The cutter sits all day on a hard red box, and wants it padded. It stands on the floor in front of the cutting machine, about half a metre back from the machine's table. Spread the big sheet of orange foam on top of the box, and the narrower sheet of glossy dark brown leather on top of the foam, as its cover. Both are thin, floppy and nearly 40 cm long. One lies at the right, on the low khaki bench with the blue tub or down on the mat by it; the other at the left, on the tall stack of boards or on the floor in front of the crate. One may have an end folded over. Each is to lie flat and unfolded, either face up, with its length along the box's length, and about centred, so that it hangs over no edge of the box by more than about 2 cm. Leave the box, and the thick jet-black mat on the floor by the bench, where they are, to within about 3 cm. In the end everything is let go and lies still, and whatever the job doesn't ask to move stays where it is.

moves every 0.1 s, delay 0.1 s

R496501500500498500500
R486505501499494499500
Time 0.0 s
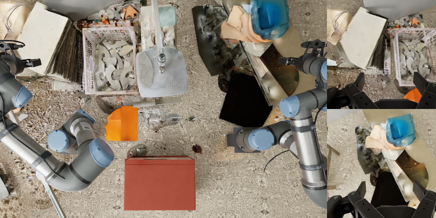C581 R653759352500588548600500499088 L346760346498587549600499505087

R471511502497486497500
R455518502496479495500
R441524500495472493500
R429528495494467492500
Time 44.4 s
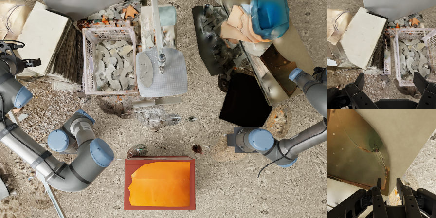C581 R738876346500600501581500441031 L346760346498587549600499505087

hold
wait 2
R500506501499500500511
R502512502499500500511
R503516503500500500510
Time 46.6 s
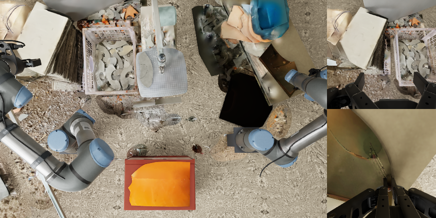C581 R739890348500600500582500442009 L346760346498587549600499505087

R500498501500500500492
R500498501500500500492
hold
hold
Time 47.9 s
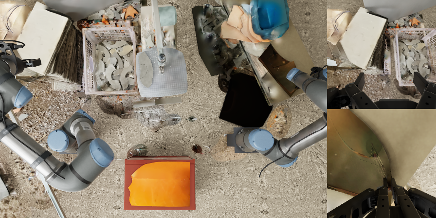C581 R738883348500600500582500442009 L346760346498587549600499505087

hold
hold
R501498501
R501493503499501501492
R502485506498503503492
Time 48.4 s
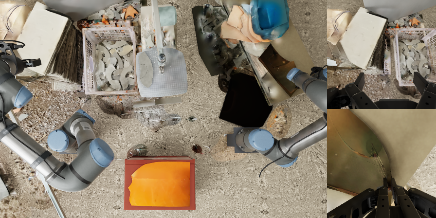C581 R739883348500600500582500442009 L346760346498587549600499505087

R502476508497505504492
R502468510496506505492
R501459509495507506492
R500451509495508507492
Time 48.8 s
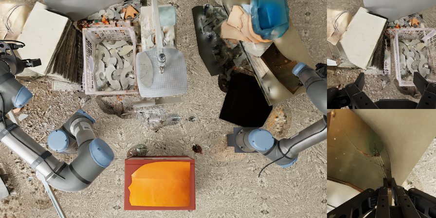C581 R739874351494600496578502437009 L346760346498587549600499505087

R498444507495509507492
R496438505494510507492
R494433501493510507492
R492430497493510507492
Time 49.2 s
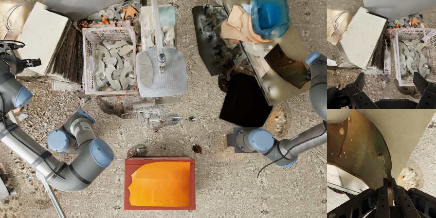C581 R738853354484598490570504429009 L346760346498587549600499505087

R490430493493509506492
R488431490493509506492
R487435488494508505492
R487442487495507505492
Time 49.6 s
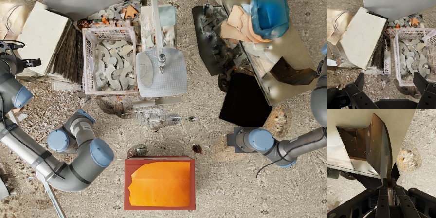C581 R734827352475595483561502421009 L346760346498587549600499505087

R488452488495506504491
R490463490496505503492
R494477494498503501492
R497490497
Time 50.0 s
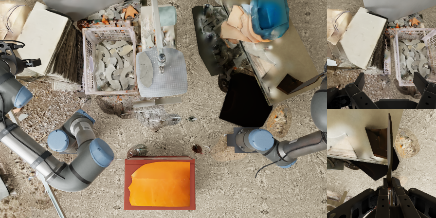C581 R730810347469593480555500416009 L346760346498587549600499505087

R499498499
hold
hold
hold
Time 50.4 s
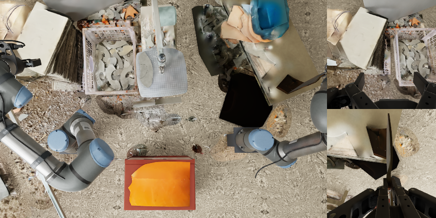C581 R730809347469593480555500416009 L346760346498587549600499505087

hold
R500494500
R500488500
R500483500
R500483500
R500484500
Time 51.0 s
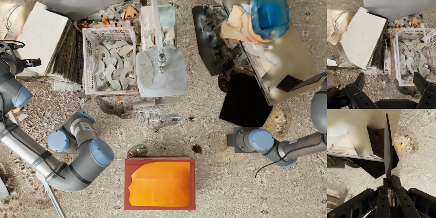C581 R729805347469593480555500416009 L346760346498587549600499505087

R501484501
R501484501
R501483500
R500484500
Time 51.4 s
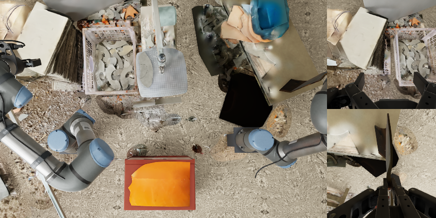C581 R730799347469593480555500416009 L346760346498587549600499505087

R500484500
R500490500
R500495500
hold
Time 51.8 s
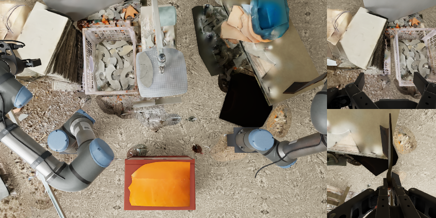C581 R730795347469593480555500416009 L346760346498587549600499505087

hold
hold
hold
hold
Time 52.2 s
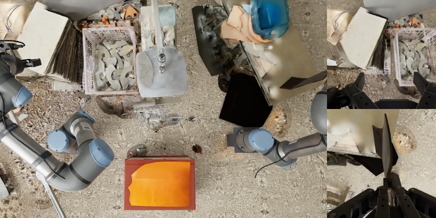C581 R730795347469593480555500416009 L346760346498587549600499505087

R497499502
R488497507500496501492
R474493515500492501492
R459488522500487501492
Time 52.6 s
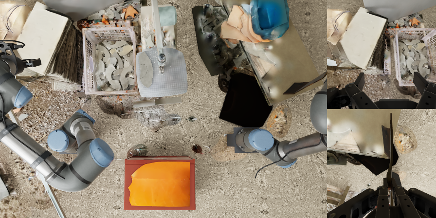C581 R726794349469593479558500419009 L346760346498587549600499505087

R445484527500483500492
R433481529500479500492
R421479528501476500492
R411477524501473501492
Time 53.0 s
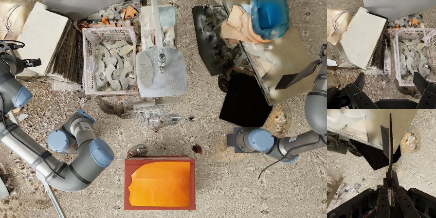C581 R706788359474593473574501432009 L346760346498587549600499505087

R402476518501470501492
R396475511500468501492
R392474501500467501492
R391473490500465501492
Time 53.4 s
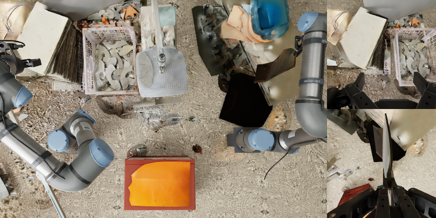C581 R666778366487593465595502470009 L346760346498587549600499505087

R392473479500464501492
R397474468500464501492
R404475459500464501492
R412475451500464501492
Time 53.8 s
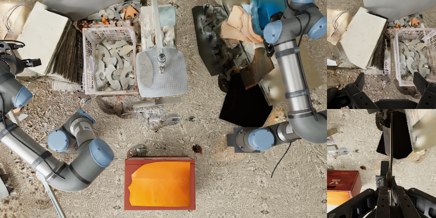C581 R627768356502593463599504515009 L346760346498587549600499505087

R421477446500464501492
R432478442499465501492
R443481441499466501492
R454482441499469500492
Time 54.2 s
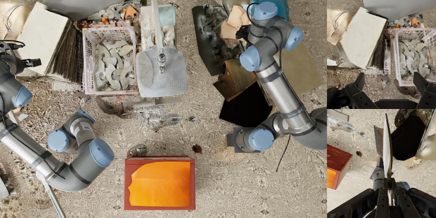C581 R600760336517593466582505557009 L346760346498587549600499505087

R463484444500471500492
R472486448500474500492
R479488454499476501492
R485490461499480500492
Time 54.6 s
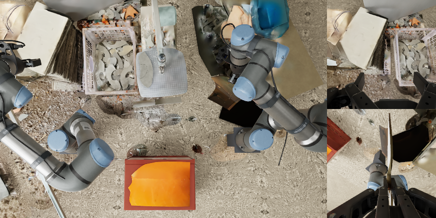C581 R589755319526593473561506579009 L346760346498587549600499505087

R490493469499484500492
R493495477500489500492
R497497487500493500492
R499499494500497500492
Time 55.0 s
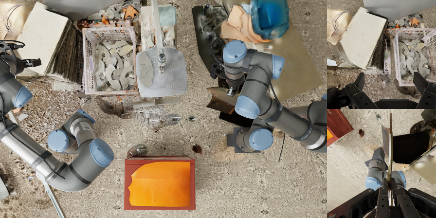C581 R585752308530593478545507589009 L346760346498587549600499505087

hold
hold
hold
hold
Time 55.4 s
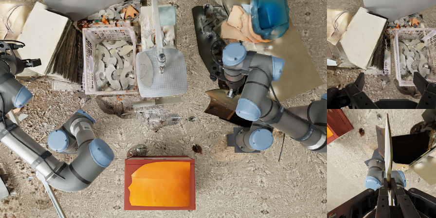C581 R585752307531593478543507590009 L346760346498587549600499505087

hold
hold
hold
R498500499500499500492
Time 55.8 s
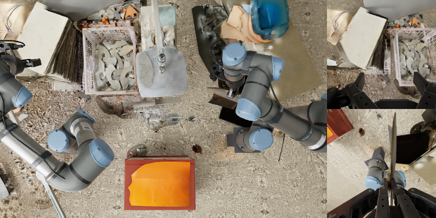C581 R585752307531593478544507590009 L346760346498587549600499505087

R494501494500496500492
R488501487500491500492
R481502479500486500492
R477502472499481500492
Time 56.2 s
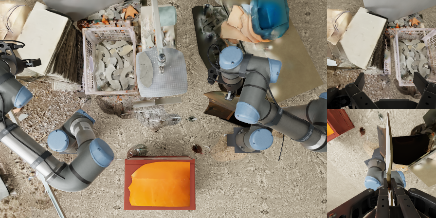C581 R582752303533593481535507593009 L346760346498587549600499505087

R473503465499477500492
R472503457499474500492
R471503450500471500492
R473504443499469500492
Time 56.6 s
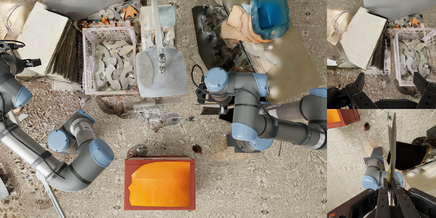C581 R571753289537593491504508600009 L346760346498587549600499505087

R476504437499467500492
R481504432499465499492
R486504428499464499492
R493504426499463499492
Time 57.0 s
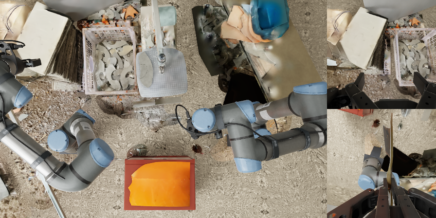C581 R564754268538592504467509594009 L346760346498587549600499505087

R500505425499463499492
R506504425500463500492
R513504427499464499492
R518504431499465499492
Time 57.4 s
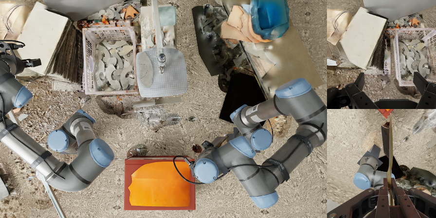C581 R564756241533592520428510569009 L346760346498587549600499505087

R523504436499467499492
R526504442500469499492
R528503449500472499492
R528502456500475499492
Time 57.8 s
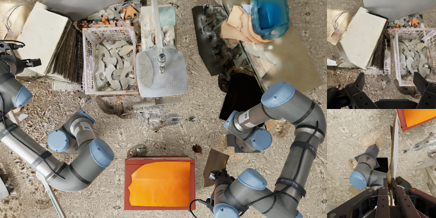C581 R572757218523592531407512534009 L346760346498587549600499505087

R526502464500479500492
R522502471500483500492
R517502480500487500492
R510501488500492500492
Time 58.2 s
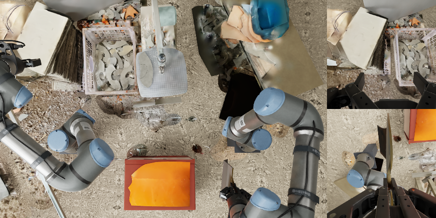C581 R581758205515592536401513509009 L346760346498587549600499505087

R504501495500496500492
hold
hold
hold
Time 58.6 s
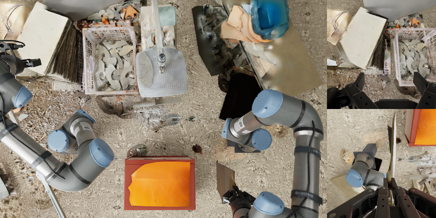C581 R583758203513592537401513504009 L346760346498587549600499505087

hold
hold
hold
hold
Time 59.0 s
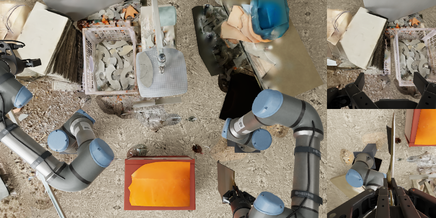C581 R583758202513592537401513504009 L346760346498587549600499505087

R495501497
R482503487501500498492
R460509475501499496492
R437517466501498494492
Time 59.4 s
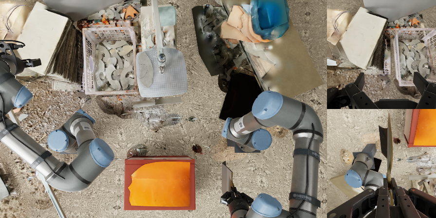C581 R577759199515592537401515503009 L346760346498587549600499505087

R417527466501497493492
R401538471501497492492
R390550481500497491492
R387559494499498491492
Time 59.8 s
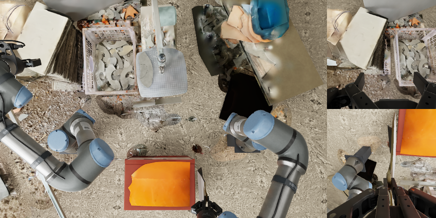C581 R543772188522590539403524500009 L346760346498587549600499505087

R392563507499498491492
R406561516499498492492
R427552519499498494492
R454535515499499496492
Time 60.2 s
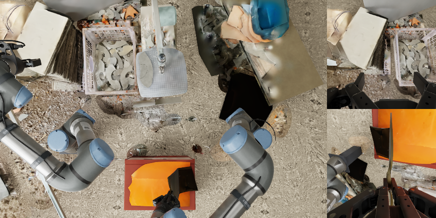C581 R508793193530587538406534497009 L346760346498587549600499505087

R479516508
R494504502
hold
hold
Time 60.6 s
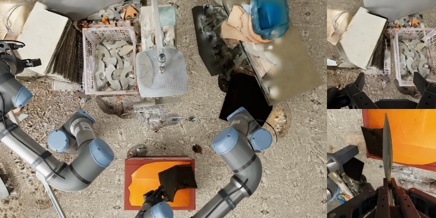C581 R503797195532587537407535496009 L346760346498587549600499505087

hold
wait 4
R491508498499499500492
R466530492497496499492
R436559487493493498492
